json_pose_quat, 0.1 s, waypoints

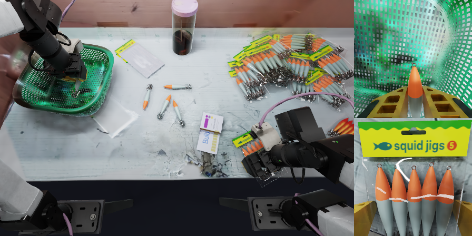R 156 -265 14, 17 10 -98, 44 -90 -2, 90. L 404 317 92, 8 0 -100, 4 -100 0, 16. Camera 53 0 550, 41 -1 -91, -2 -100 0
{"right": {"position": [0.156, -0.265, 0.014], "rotation": [0.031, -0.970, -0.223, -0.096], "gripper": 0.090}, "left": {"position": [0.404, 0.317, 0.092], "rotation": [0.001, 0.999, 0.021, 0.041], "gripper": 0.016}}

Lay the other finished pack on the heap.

{"right": {"position": [0.158, -0.269, 0.008], "rotation": [0.016, -0.973, -0.212, -0.096], "gripper": 0.049}, "left": {"position": [0.406, 0.315, 0.115], "rotation": [-0.005, 0.998, 0.018, 0.061], "gripper": 0.000}}
